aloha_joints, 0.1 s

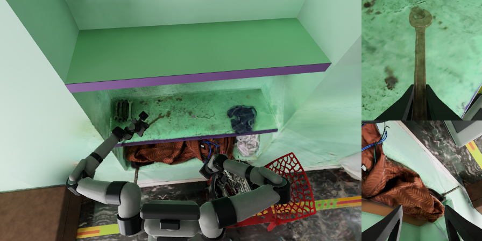R joints -80 66 -101 -121 -114 -40 2, 293 -167 -13, 15 21 -97, -81 59 0, 48. L joints -41 63 -40 -107 53 33 -18, 544 193 66, 56 -48 -68, -68 -73 -4, 14. Camera -90 -30 1121, 54 1 -84, 3 -100 0
[-0.709, 1.096, -0.706, -1.876, 0.926, 0.573, -0.319, 0.15, -1.394, 1.145, -1.763, -2.104, -1.997, -0.698, 0.027, 0.54]

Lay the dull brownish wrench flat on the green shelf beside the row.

[-0.674, 0.996, -0.640, -1.769, 1.062, 0.605, -0.058, 0.00, -1.394, 1.145, -1.764, -2.105, -1.997, -0.697, 0.027, 0.55]
